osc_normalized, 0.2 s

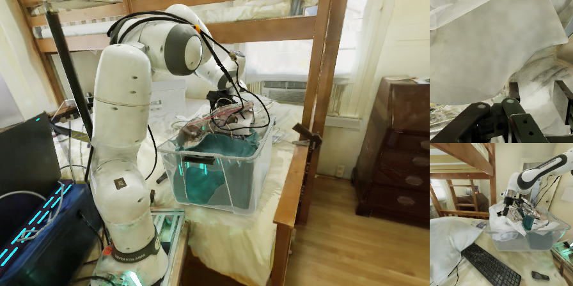R 639 -221 271, 36 26 -90, 25 90 36, 32. Camera -405 -271 657, 89 7 -46, 5 -100 -6

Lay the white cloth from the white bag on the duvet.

[-0.004, -0.002, 0.002, 0.000, 0.000, 0.000, 0.24]
